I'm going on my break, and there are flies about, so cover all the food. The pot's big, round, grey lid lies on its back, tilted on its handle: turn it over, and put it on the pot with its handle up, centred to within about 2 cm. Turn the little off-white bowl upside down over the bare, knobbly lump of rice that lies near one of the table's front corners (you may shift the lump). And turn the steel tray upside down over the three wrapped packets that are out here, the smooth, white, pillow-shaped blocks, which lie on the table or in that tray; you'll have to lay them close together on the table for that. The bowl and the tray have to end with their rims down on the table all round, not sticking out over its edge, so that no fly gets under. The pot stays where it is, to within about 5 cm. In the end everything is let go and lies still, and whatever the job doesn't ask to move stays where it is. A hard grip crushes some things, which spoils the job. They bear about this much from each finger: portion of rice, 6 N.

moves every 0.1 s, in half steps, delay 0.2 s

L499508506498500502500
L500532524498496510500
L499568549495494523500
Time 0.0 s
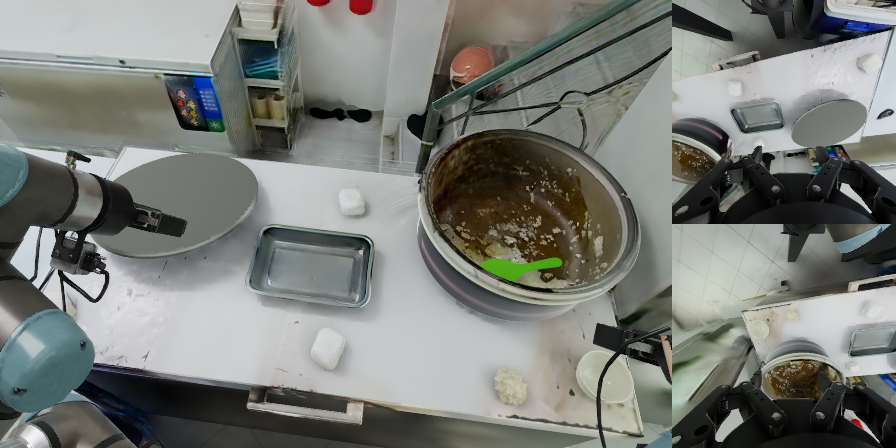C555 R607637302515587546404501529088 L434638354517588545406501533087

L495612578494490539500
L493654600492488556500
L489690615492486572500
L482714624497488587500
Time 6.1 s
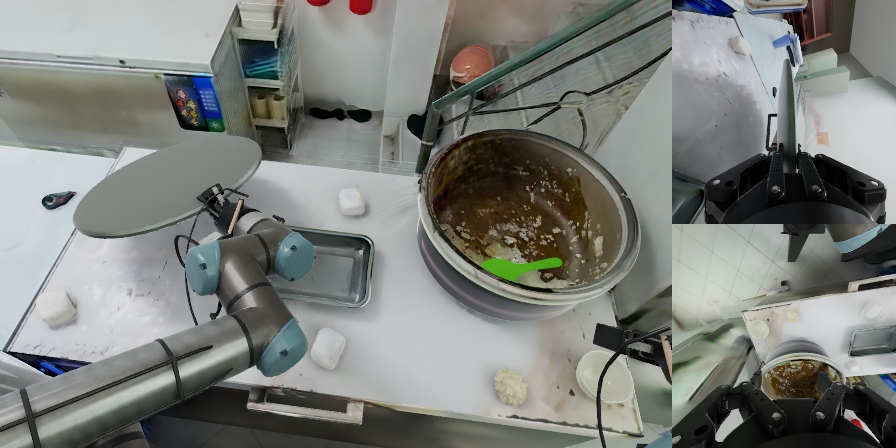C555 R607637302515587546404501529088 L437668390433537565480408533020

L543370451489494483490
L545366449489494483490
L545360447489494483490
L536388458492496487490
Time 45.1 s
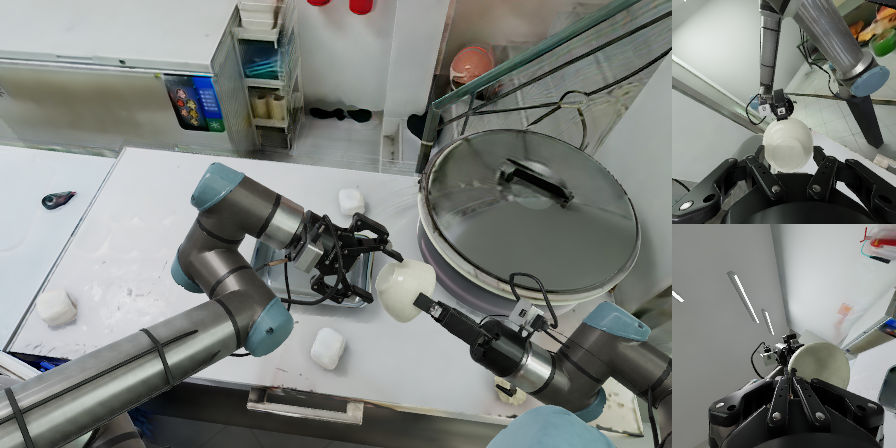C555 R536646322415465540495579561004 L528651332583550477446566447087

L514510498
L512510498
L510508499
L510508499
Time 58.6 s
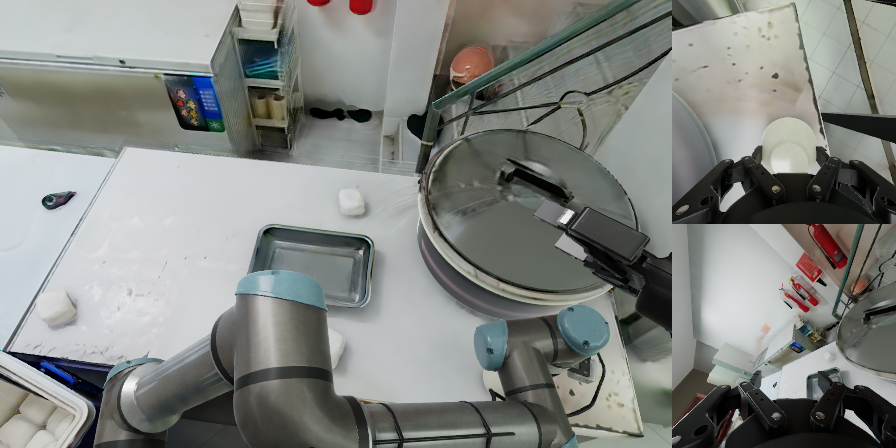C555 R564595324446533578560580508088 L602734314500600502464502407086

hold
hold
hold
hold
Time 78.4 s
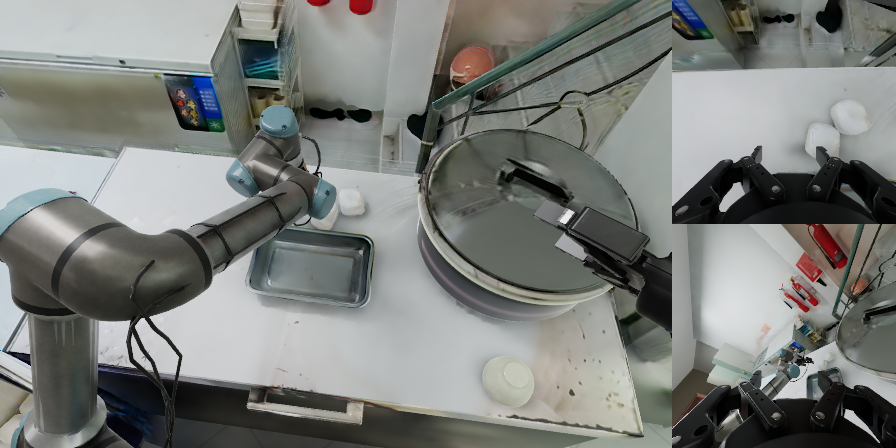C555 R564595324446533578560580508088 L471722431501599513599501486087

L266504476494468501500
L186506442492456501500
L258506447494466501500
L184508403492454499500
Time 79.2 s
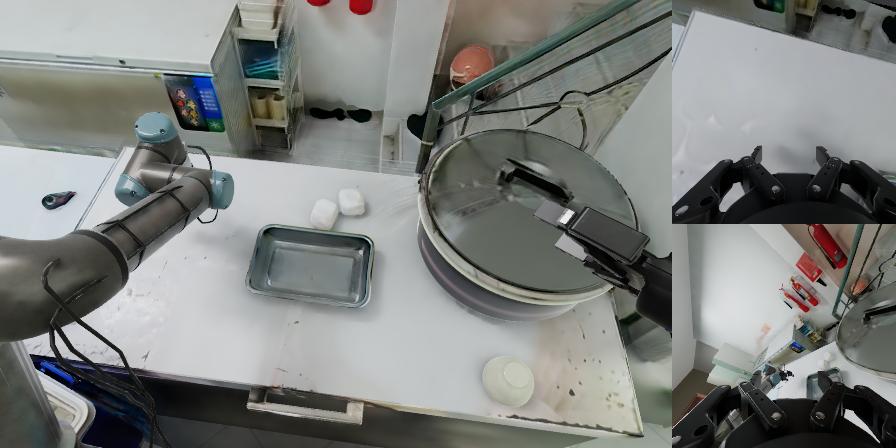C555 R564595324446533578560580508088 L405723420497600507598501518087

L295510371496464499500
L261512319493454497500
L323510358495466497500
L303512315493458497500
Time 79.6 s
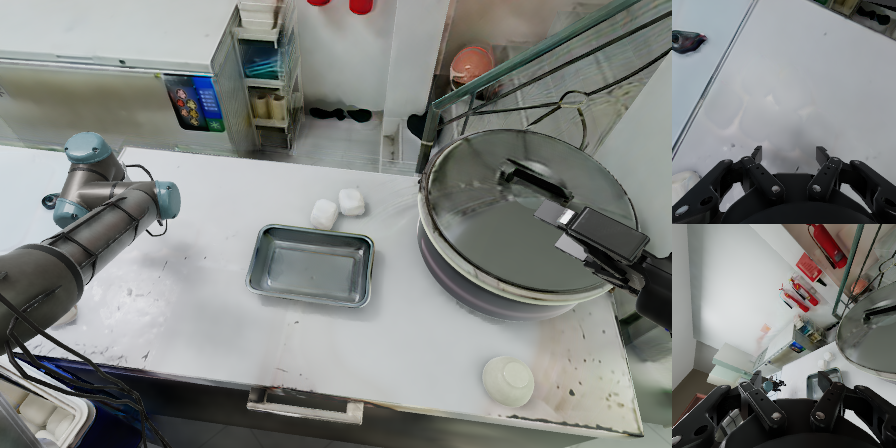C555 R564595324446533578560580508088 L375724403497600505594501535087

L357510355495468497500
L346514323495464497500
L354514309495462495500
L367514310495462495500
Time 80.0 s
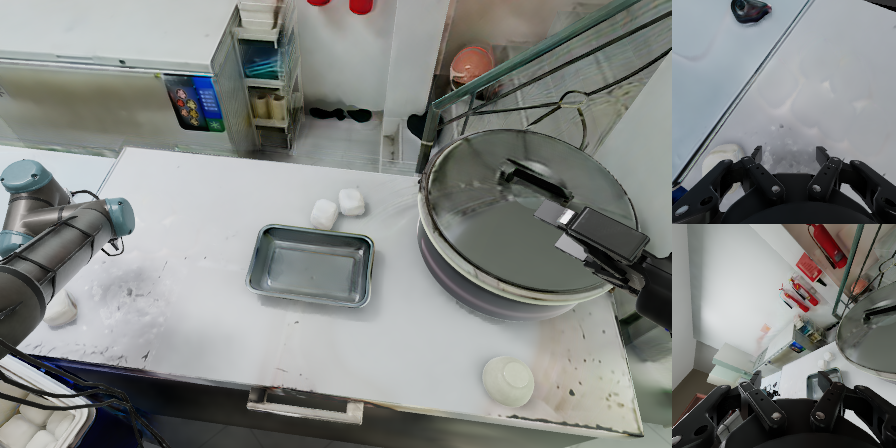C555 R564595324446533578560580508088 L353725384498600502587501549087

L395512340495470497500
L433510389497478496500
L462506433498488498500
L483504464500494500500
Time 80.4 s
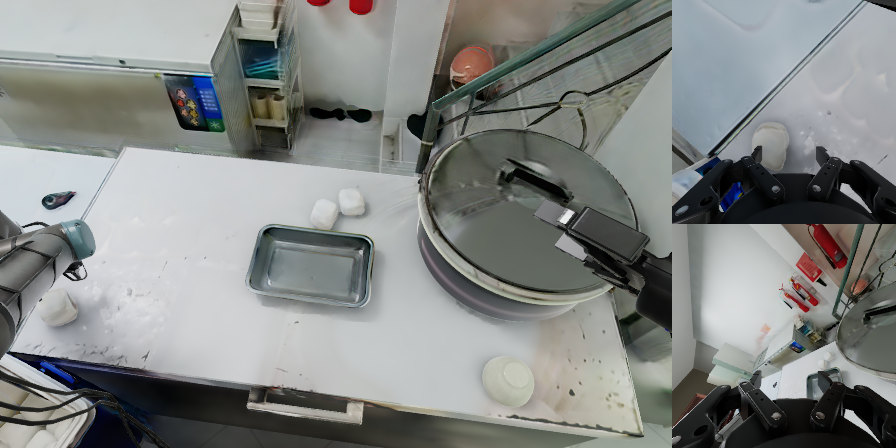C555 R564595324446533578560580508088 L338727363499600500579501562087

L493502483
L499502492
L499502496
hold
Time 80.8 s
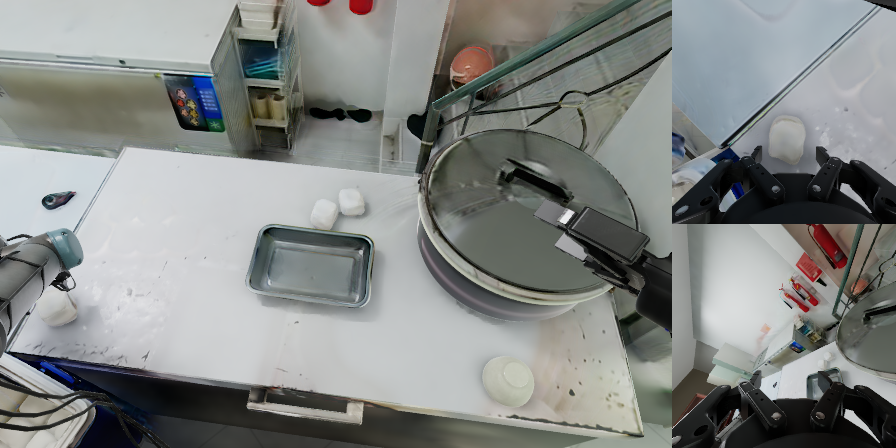C555 R564595324446533578560580508088 L336727359500600500577500564087

hold
hold
hold
hold
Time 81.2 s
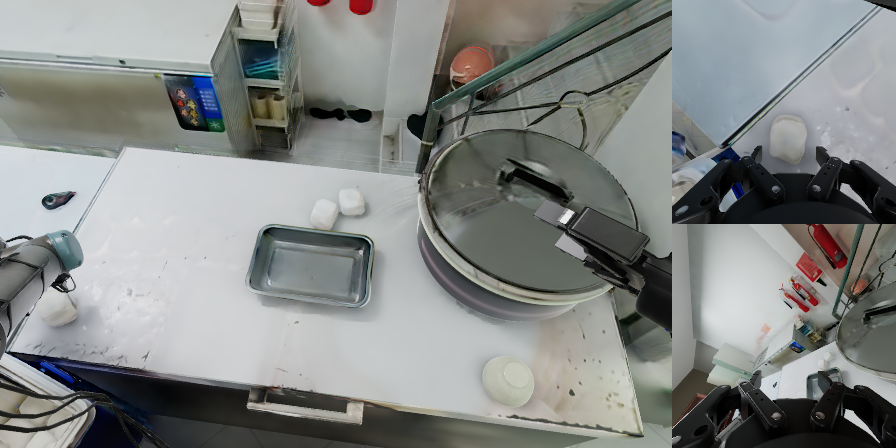C555 R564595324446533578560580508088 L335727358499600500577500564087

L498510502500504498500
L497522505500508498500
L495534507500512498500
L493542509500514498500
L491546509500514500500
L491548509500516500500
L493548509500514500500
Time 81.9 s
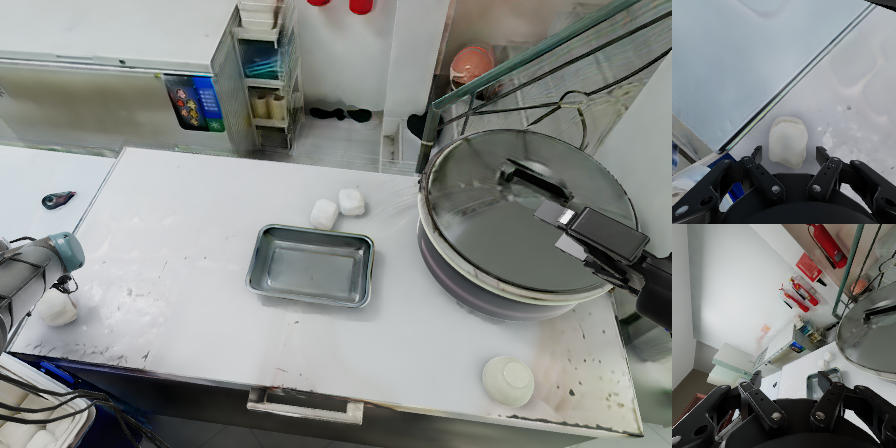C555 R564595324446533578560580508088 L335731359500600500580500560087

L495544505500510500500
L496542503498506500500
L498532500498504500491
L500522500498502498491
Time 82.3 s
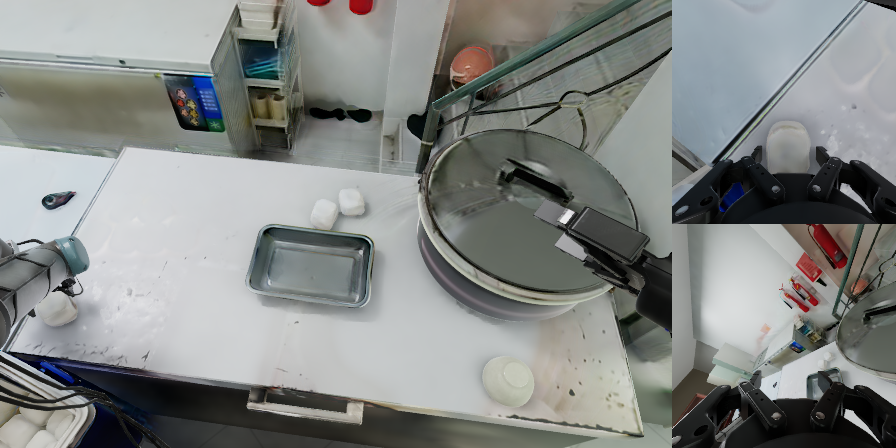C555 R564595324446533578560580508088 L334736360500600500583500555087

L500514500500502498491
L500508500
L500506500500500500495
hold
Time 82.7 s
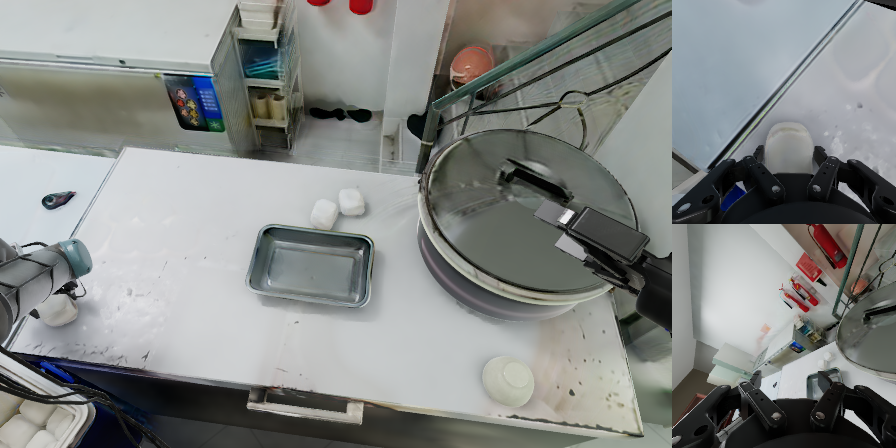C555 R564595324446533578560580508088 L334739360500600500584500554078

hold
hold
hold
hold
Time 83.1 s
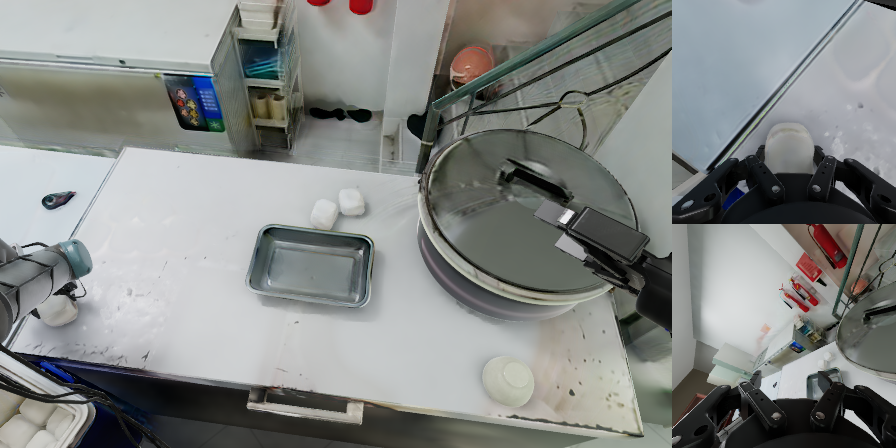C555 R564595324446533578560580508088 L334739360500600500584500554078

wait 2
L500498500500500500460
L500498500500500500460
L500496500500500500460
hold
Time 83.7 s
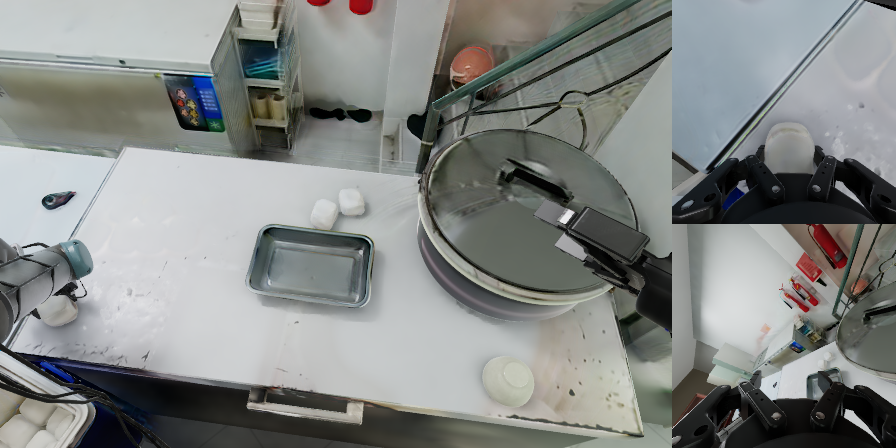C555 R564595324446533578560580508088 L334739360500600500584500555078

L500494500500500500460
L500494500500500500460
L500448502500500500460
L498400502500500500460
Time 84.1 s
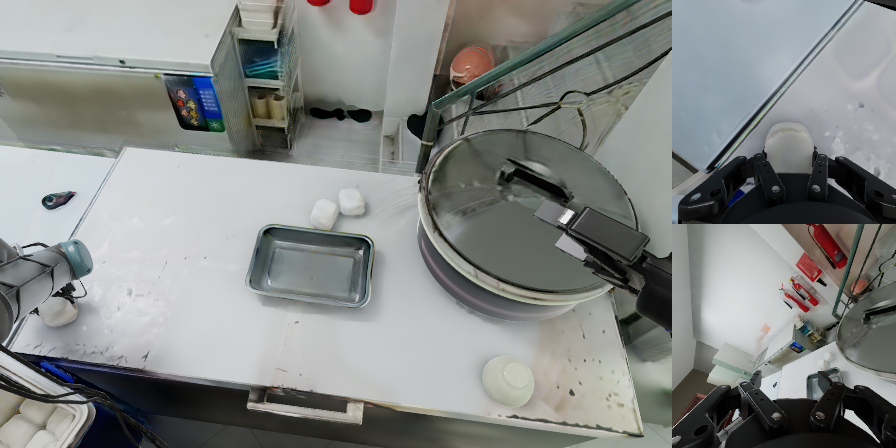C555 R564595324446533578560580508088 L334739360500600499584500555064

L498402502
L498422502
L498452502
L498474502
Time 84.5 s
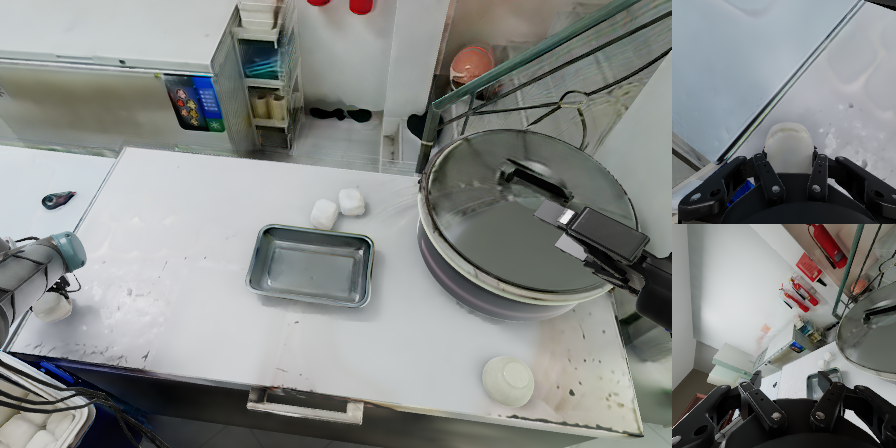C555 R564595324446533578560580508088 L334730360500600499584500555064

L498486502
L498492502
L500496502
L500498500
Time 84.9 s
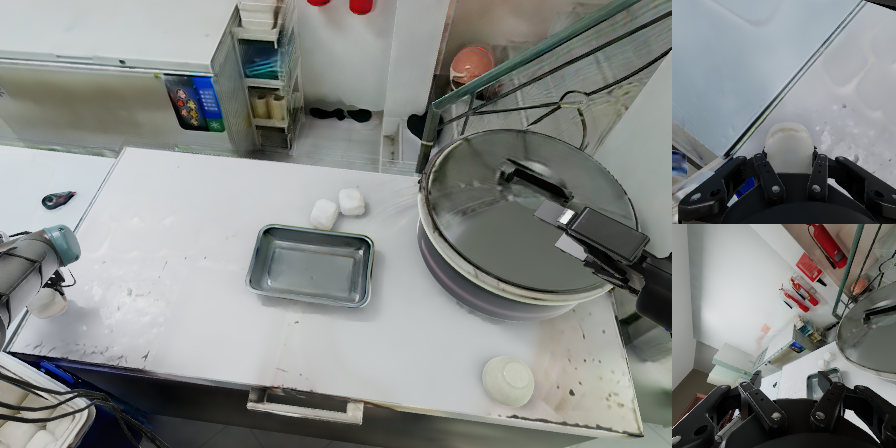C555 R564595324446533578560580508088 L334727360500600499584500555064

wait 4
L508502513
L530502550500506500490
L565500608500510500490
L615500675500518500490
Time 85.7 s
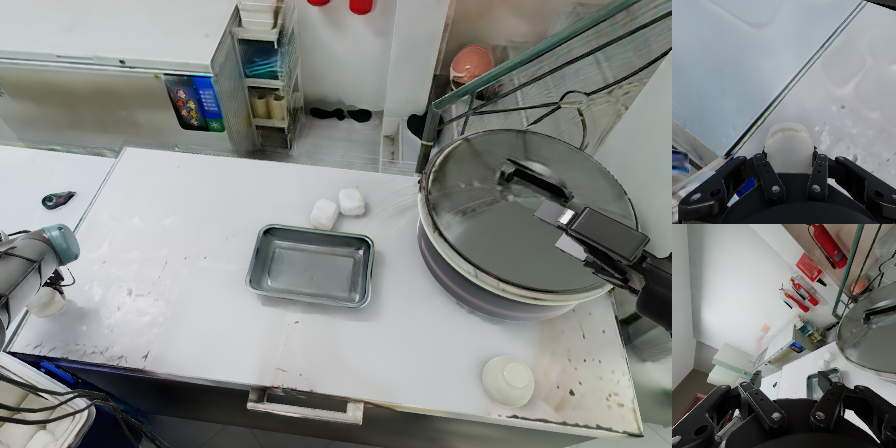C555 R564595324446533578560580508088 L334726361500600499584500554064

L676500733500524500490
L654502695500520500490
L711504723500526500490
L666504661500518500490
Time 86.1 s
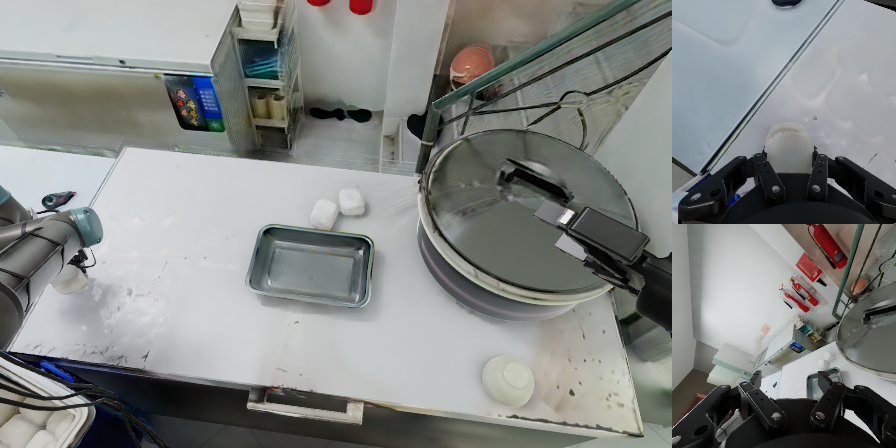C555 R564595324446533578560580508088 L348726382500600500588500548064

L730508690500524500490
L683508641500518500490
L759512668500524500490
L707510625498518500490
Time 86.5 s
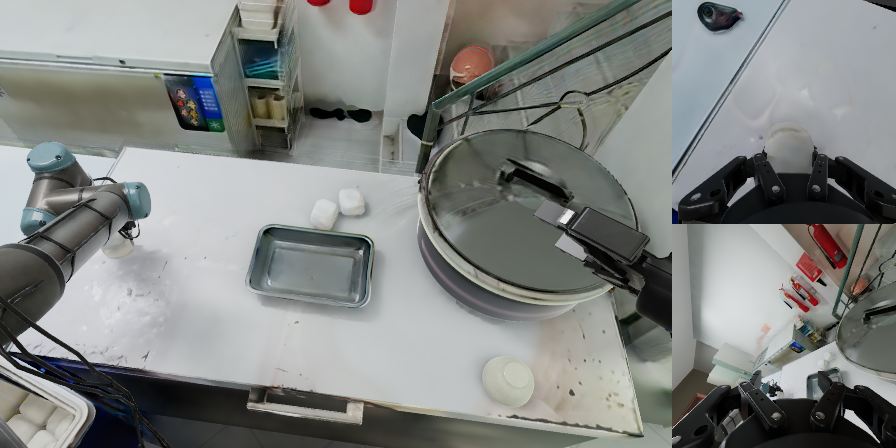C555 R564595324446533578560580508088 L371726405500600500592500540064

L786516640498524500490
L725512602498518500490
L797518608500524500490
L732516575500518500490
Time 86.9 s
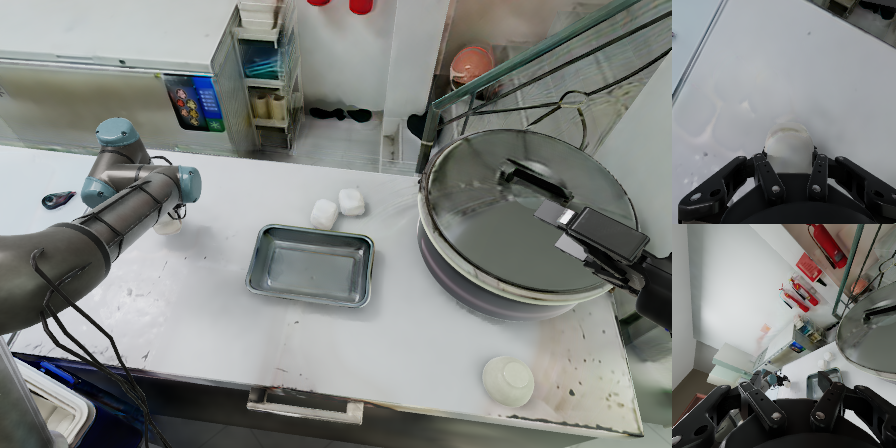C555 R564595324446533578560580508088 L400728421500600500595500532064

L792520572500522500490
L725516547500516500490
L771520539500520500490
L704516524498514500490
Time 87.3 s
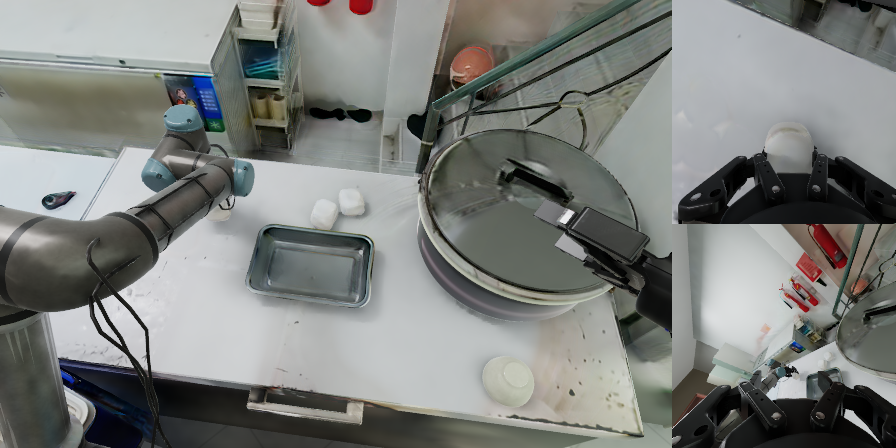C555 R564595324446533578560580508088 L432729431500600500597500523064

L731520514498516500490
L725520505498516500490
L696518499500514500490
L643514495500510500490
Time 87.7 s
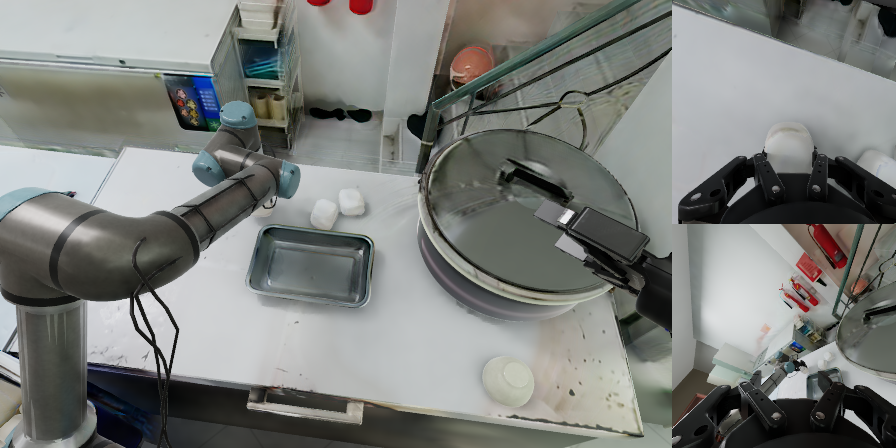C555 R564595324446533578560580508088 L459731434500600500599500517064

L588510495500506500490
L546506495
L522504497
L510504499
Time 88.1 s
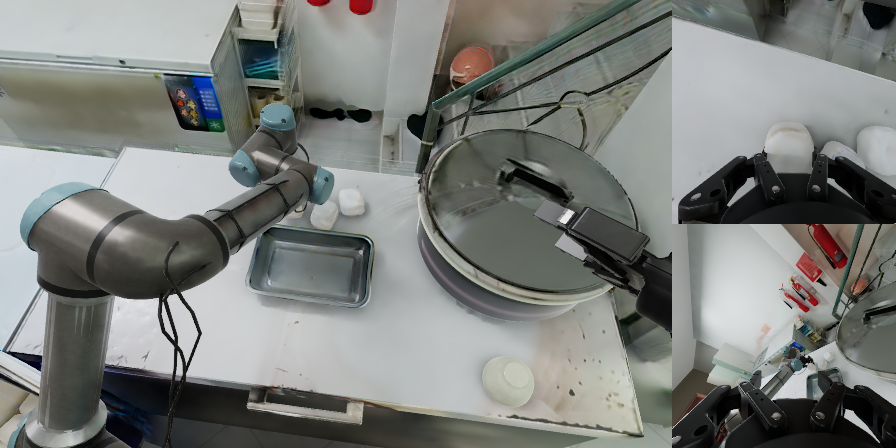C555 R564595324446533578560580508088 L475733434500600500599500513063

L506504499
L502504500
hold
hold
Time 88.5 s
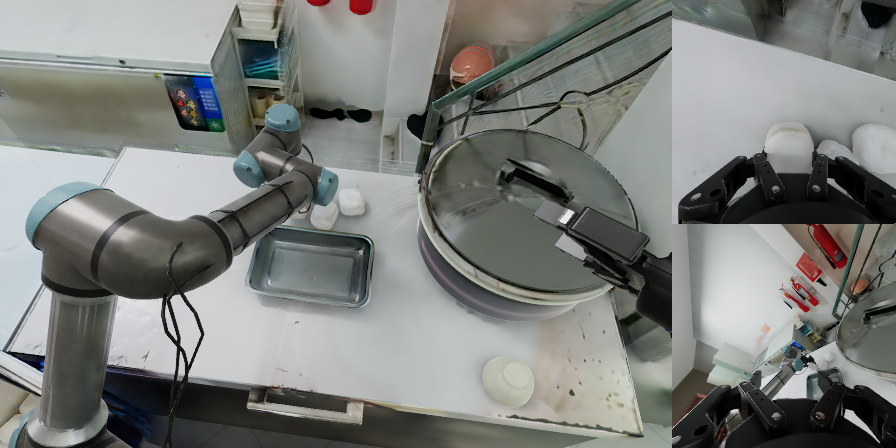C555 R564595324446533578560580508088 L477733434500600500599500513063

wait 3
L498510500
L498522500
L498534500
L498536500
L498528500498502500516
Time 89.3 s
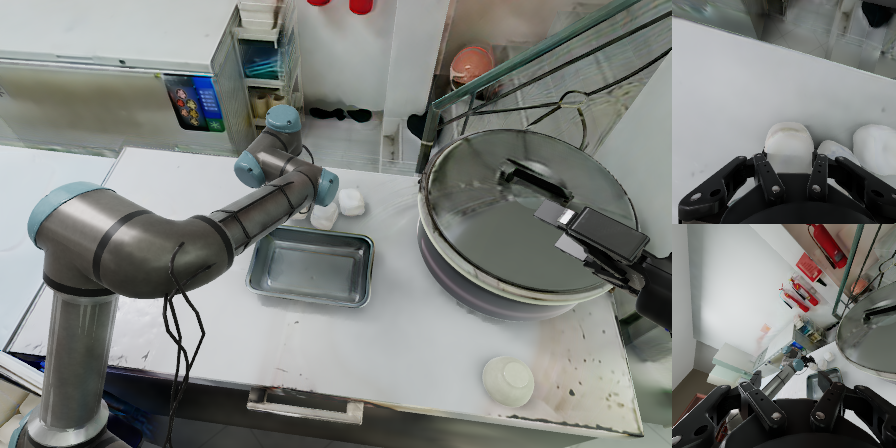C555 R564595324446533578560580508088 L477735434500600500599500513063

L500518500498502500516
L500510500498502500516
L500504500500500500516
L500502500500500500516
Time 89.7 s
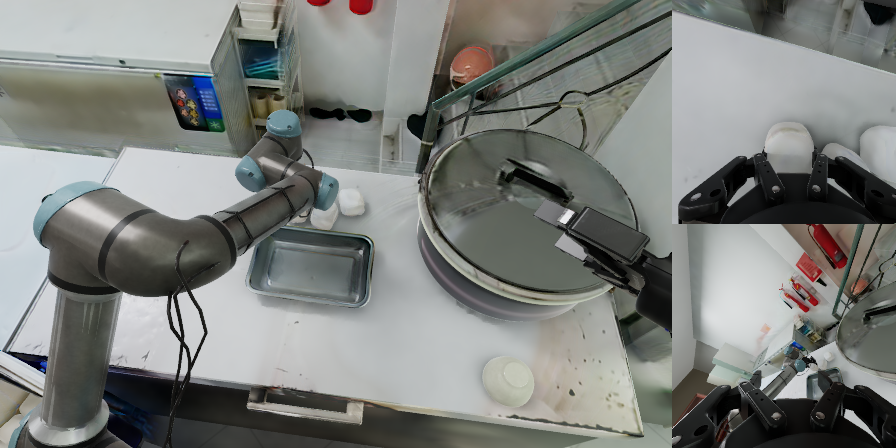C555 R564595324446533578560580508088 L476738434499600500599501512063

hold
hold
hold
hold
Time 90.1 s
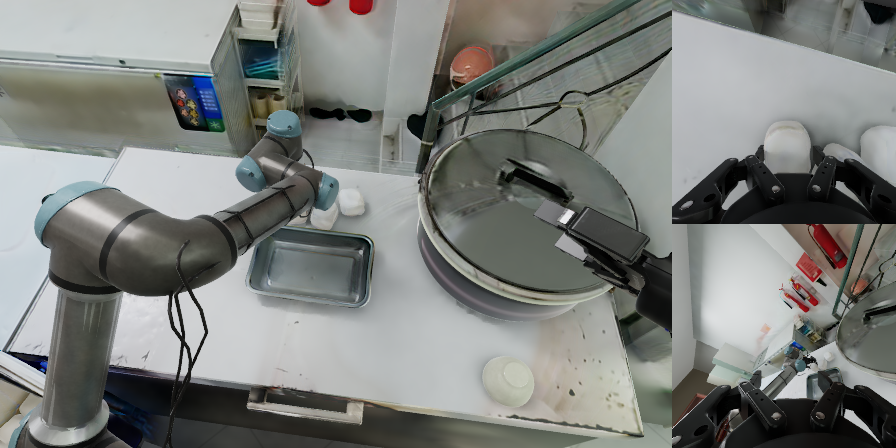C555 R564595324446533578560580508088 L476738434499600500599501512079

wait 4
L500460500
L500420500
L500370502505512503508
L501332504509524507508
L501360504509524507508
L500348502511530508508
L500338502514534510505
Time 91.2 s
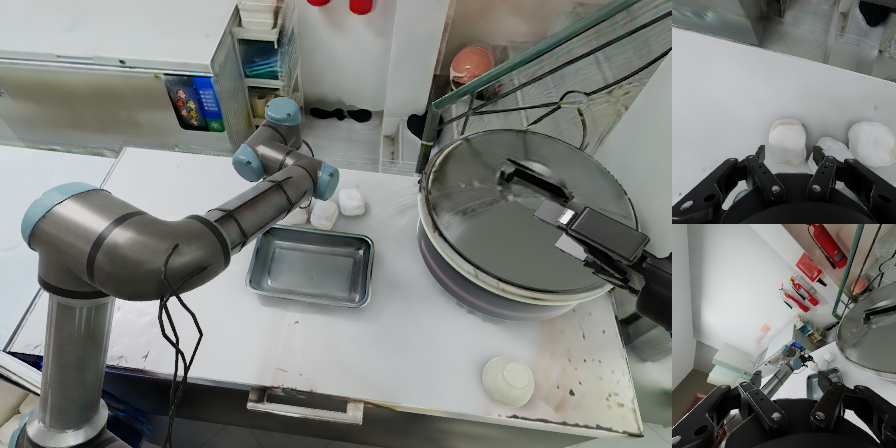C555 R564595324446533578560580508088 L476724434498600501600502507083

L500370502511528508500
L502404502509522507500
L502440500505512505500
L502466500502506502500
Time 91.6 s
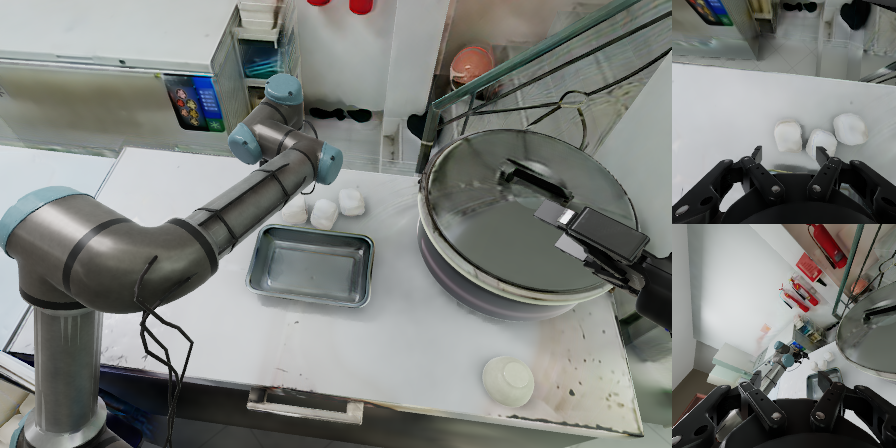C555 R564595324446533578560580508088 L476708434494600506600506495087

L502480500
L502486500
L502492500
L502494500
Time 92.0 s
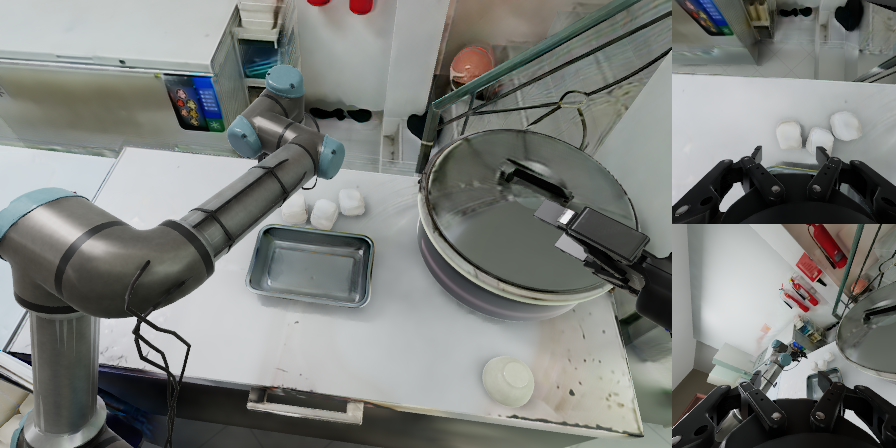C555 R564595324446533578560580508088 L476704434493600507599507493087

hold
hold
hold
hold
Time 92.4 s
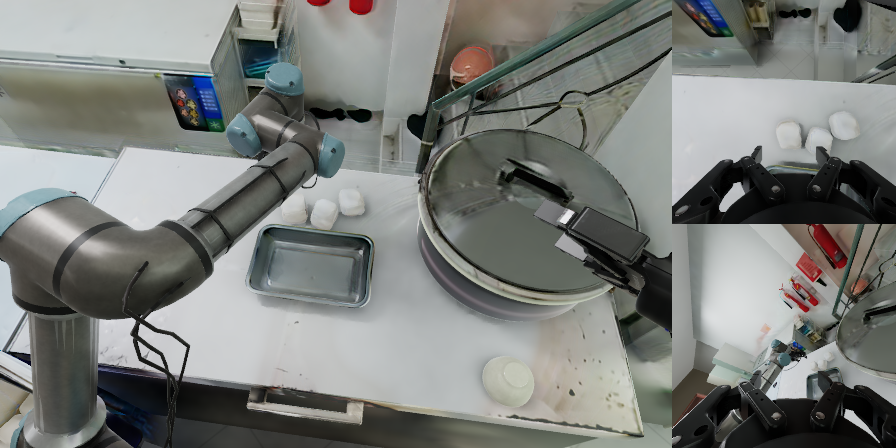C555 R564595324446533578560580508088 L476703434494600507599507492087

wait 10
L503504495500504502500
L515506482502514502500
L533512461505530505500
L553514432509548507500
L568518403513566508500
L578526371516582512500
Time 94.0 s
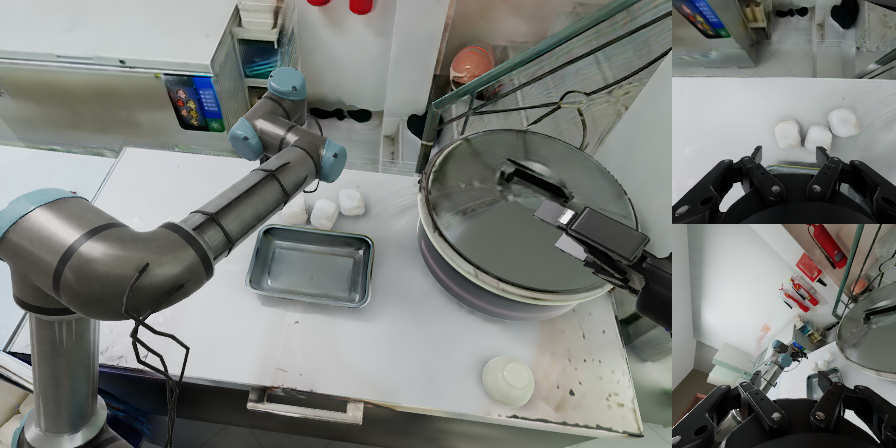C555 R564595324446533578560580508088 L479705431493599509599508485087

L580532345518596513500
L576538321519608517500
L566544302521616519500
L548548291523622521500
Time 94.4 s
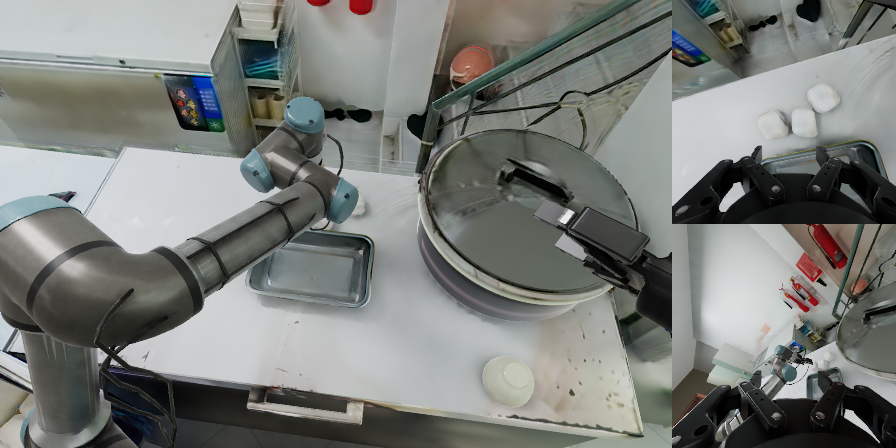C555 R564595324446533578560580508088 L488709415493598518587515453087

L529550285526624522500
L507550287526622524500
L488550296526616524500
L470548312526608524500
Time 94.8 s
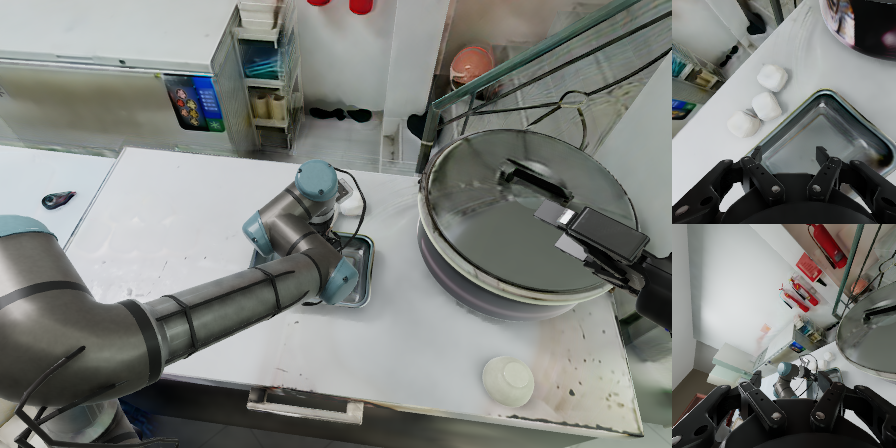C555 R564595324446533578560580508088 L494715390496595530552527419087

L459544334524598523500
L455538361521586521500
L458530391519570517500
L466522422514550512500
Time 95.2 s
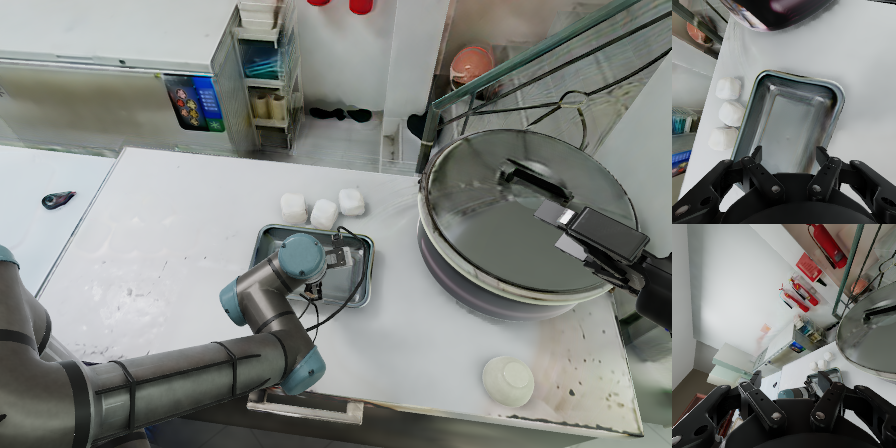C555 R564595324446533578560580508088 L490721368502592540509539409087

L477512451509532507500
L486506472507518503500
L494502487504510501500
L497498494
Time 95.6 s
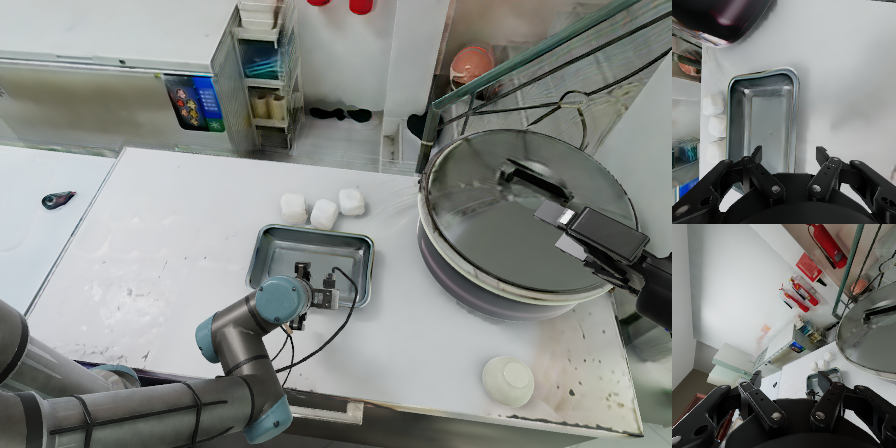C555 R564595324446533578560580508088 L486724359506590544489544411087

hold
hold
hold
hold
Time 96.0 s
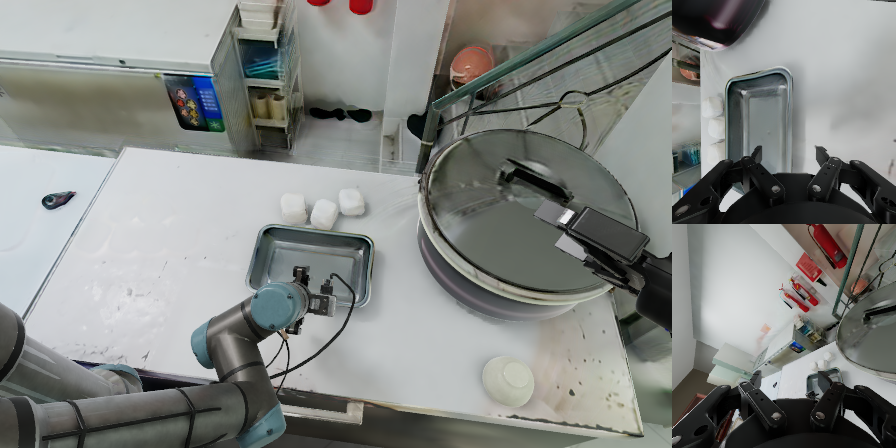C555 R564595324446533578560580508088 L486724358507589545487545412087

hold
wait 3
L503510504516500498500
L503520506532500495500
L501530508547500493500
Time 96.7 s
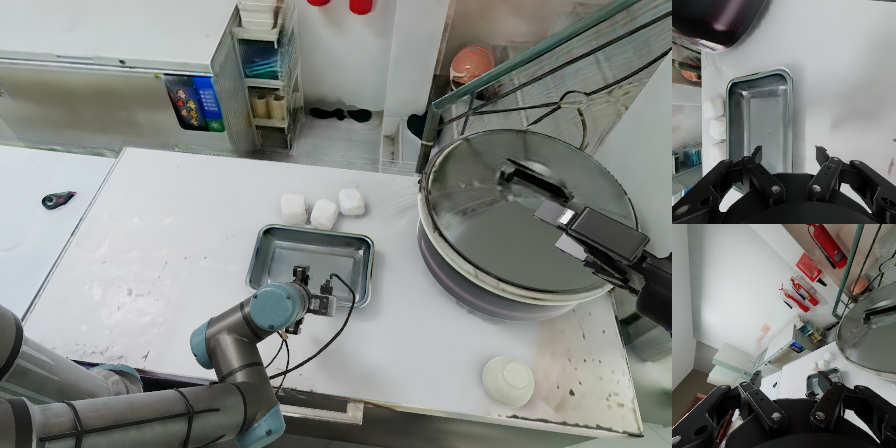C555 R564595324446533578560580508088 L486724358507589545487546412087

L499536510557500489500
L500536516547500491460
L499534522533500493460
L500534526520500497460
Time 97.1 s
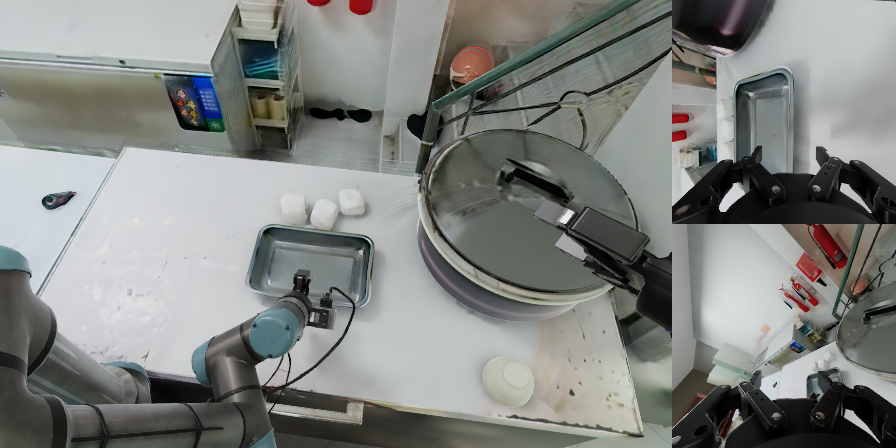C555 R564595324446533578560580508088 L487728360510578562488562423087

L500536528510500499490
L502530524504500499465
L501522518502500500460
L502512512500500500460
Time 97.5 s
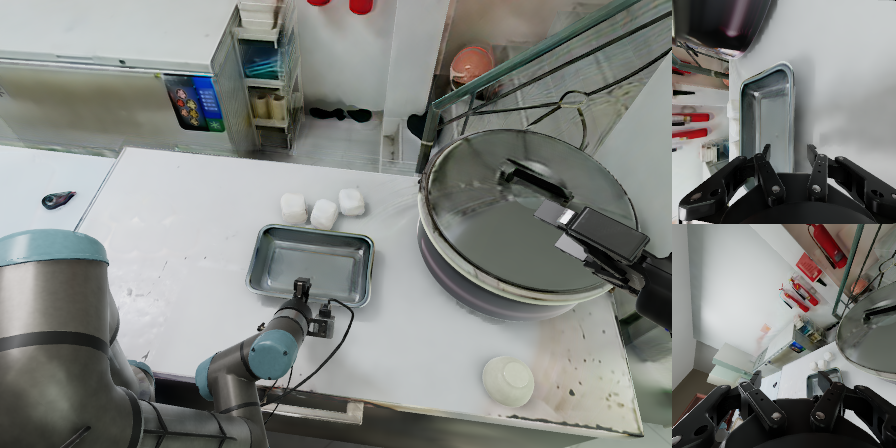C555 R564595324446533578560580508088 L487732363511573568489569428048

L501508506500500500460
L500504502500500500460
L500502500500500500464
L500502500500500500480
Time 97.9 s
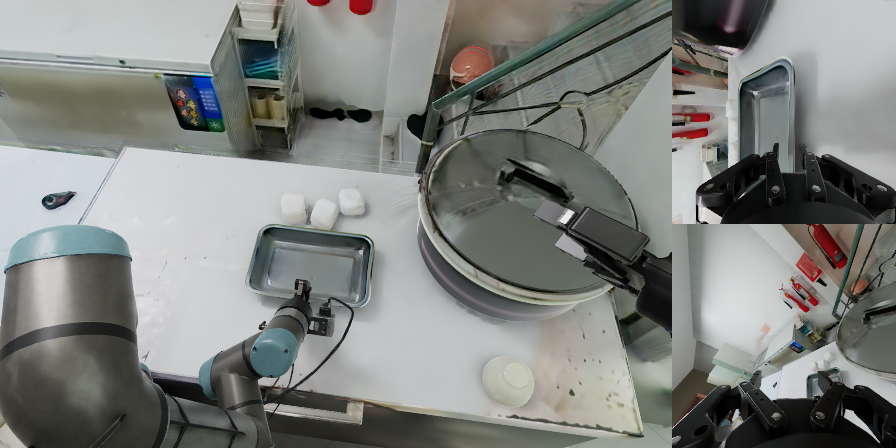C555 R564595324446533578560580508088 L487733364511572568489569428021

L500502500500500500490
L500502500500500500490
L498500500500500500490
hold
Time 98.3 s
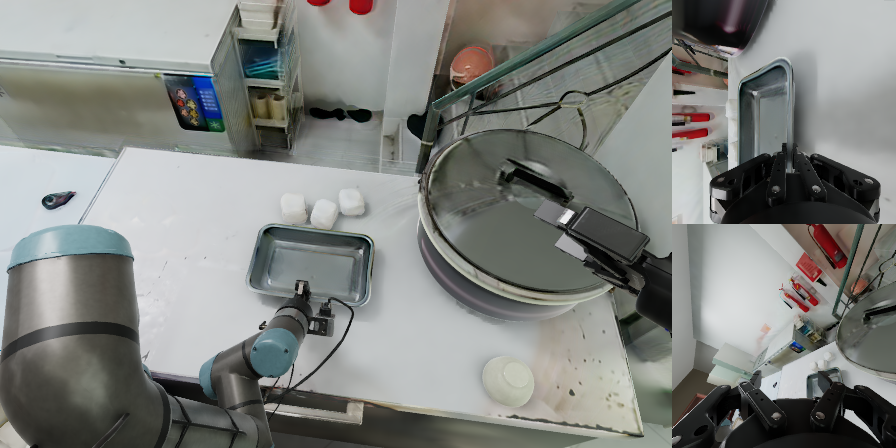C555 R564595324446533578560580508088 L487733364511572568489569428010

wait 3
L500464500
L500428500
L488390526508502511490
L477362552513504522490
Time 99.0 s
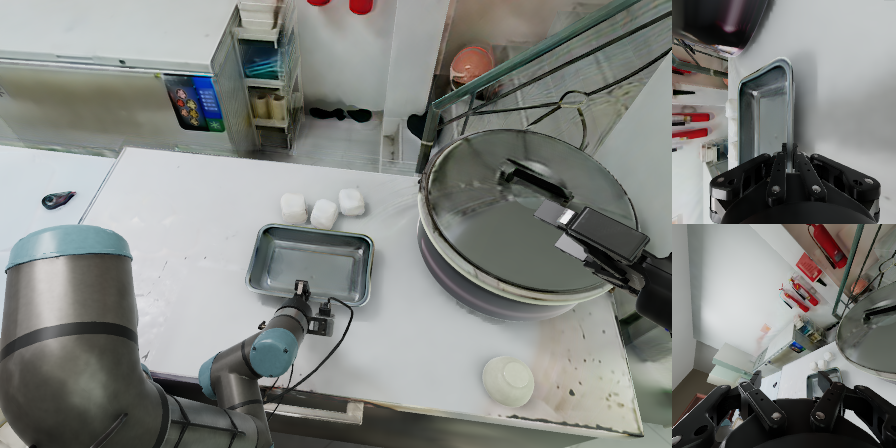C555 R564595324446533578560580508088 L487731364511573568489569428010

L465346576521506531490
L469376565518506528490
L464372574521506531490
L461368581523508533490
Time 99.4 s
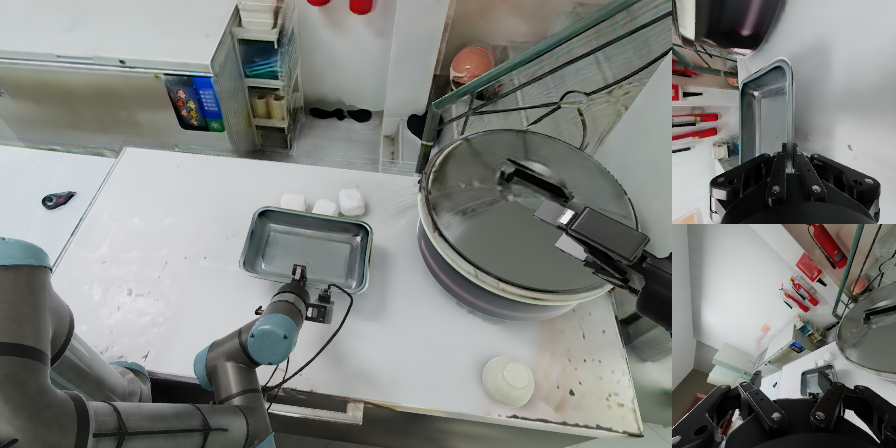C555 R564595324446533578560580508088 L484716370506569572481571433010

L457354591526508537490
L464382574521506529490
L463374578521508533490
L461368581523508535490
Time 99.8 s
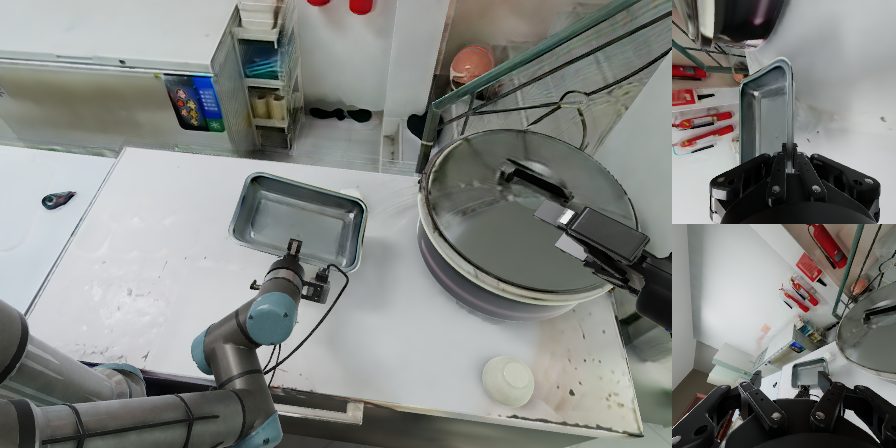C555 R564595324446533578560580508088 L479700380499563578469574440010

L457354589526508539490
L464382572521506529490
L463376576521506531490
L461368581523508533490
